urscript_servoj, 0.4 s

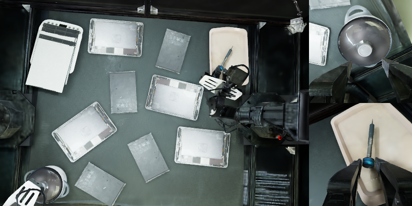R joints -5 12 59 -66 64 170, 189 -308 37, 80 -27 -53, -40 -91 -14, 20. L joints -55 -10 33 0 67 -21, -221 315 132, 0 0 -100, -82 57 0, 48. Camera 6 -12 840, 7 -6 -100, 0 -100 6
servoj([-0.0888, 0.2068, 1.0269, -1.1469, 1.1090, 2.9653]) # right
rq_move(173) # right
servoj([-0.9614, -0.1752, 0.5729, -0.0037, 1.1759, -0.3645]) # left
rq_move(53) # left

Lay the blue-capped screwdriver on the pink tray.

servoj([-0.0956, 0.2812, 1.0328, -1.1778, 1.0997, 3.0164]) # right
rq_move(255) # right
rq_move(59) # left
